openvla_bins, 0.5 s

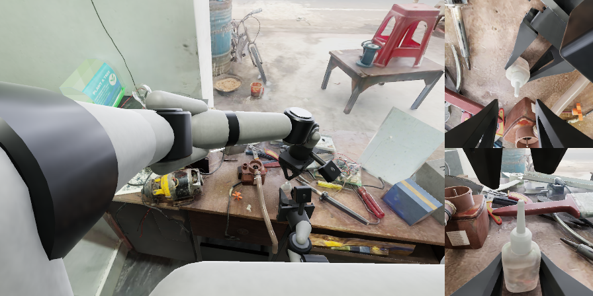R 208 140 715, -8 -60 79, 100 -5 7, 33. L 208 76 656, 0 71 71, -73 48 -48, 35. Base. Camera 639, 1 -71 -71

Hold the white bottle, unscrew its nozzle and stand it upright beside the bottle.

129 126 128 129 128 127 76 128 139 138 128 128 128 102 128 128 128
